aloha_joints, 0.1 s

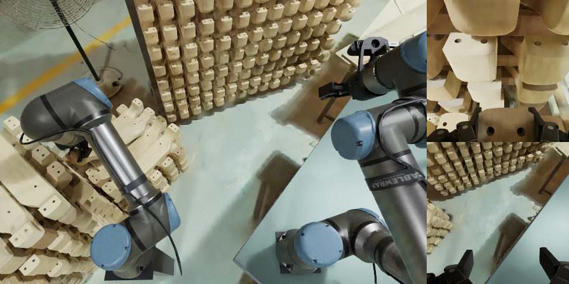R joints -73 -54 -112 -79 84 14, 367 -353 408, 46 0 -89, 1 -100 1, 87. L joints -55 -149 -91 -42 133 -113, 470 693 -169, -53 48 -69, 62 78 7, 62. Camera -95 10 961, 50 -1 -87, -1 -100 1
[-0.953, -2.600, -1.592, -0.735, 2.324, -1.968, 0.71, -1.278, -0.942, -1.948, -1.384, 1.459, 0.248, 1.00]

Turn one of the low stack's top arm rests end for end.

[-0.949, -2.699, -1.546, -0.690, 2.332, -1.966, 0.25, -1.278, -0.942, -1.948, -1.384, 1.459, 0.248, 1.00]
